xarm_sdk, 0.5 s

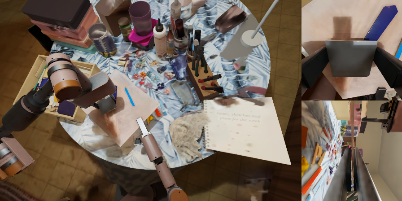R 447 -69 106, 85 52 0, 0 0 100, 2. L 509 78 148, 1 1 -100, 56 -83 -1, 66. Camera 330 -190 734, 31 13 -94, 9 -99 -11
right.set_servo_cartesian([446.7, -68.5, 106.5, 90.1, -0.2, 121.6])
right.set_gripper_position(23)
left.set_servo_cartesian([508.9, 77.6, 147.9, -179.7, -0.6, 34.2])
left.set_gripper_position(723)

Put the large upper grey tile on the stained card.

right.set_servo_cartesian([446.7, -68.5, 106.6, 90.1, -0.2, 121.7])
right.set_gripper_position(0)
left.set_servo_cartesian([480.3, 16.6, 124.9, -179.2, -0.6, 32.4])
left.set_gripper_position(495)
